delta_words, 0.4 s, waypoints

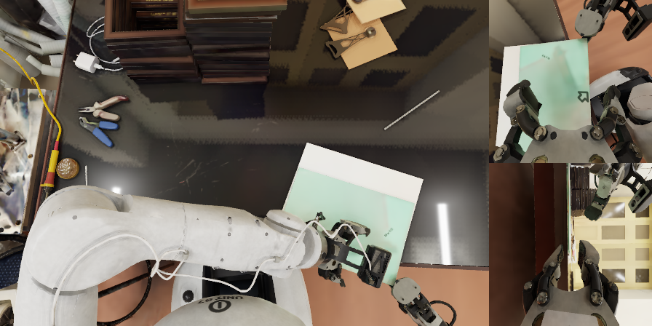R 361 767 -140, -63 -1 77, 0 -100 0, 28. L 246 714 -69, 75 64 -15, -32 17 -93, 119. Camera 775, 0 98 19, 100 0 0

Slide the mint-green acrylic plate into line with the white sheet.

R right 37 up 37 near 2 tipnear 6 cw 10 tipleft 3 open 2 L left 2 down 12 away 3 open 1
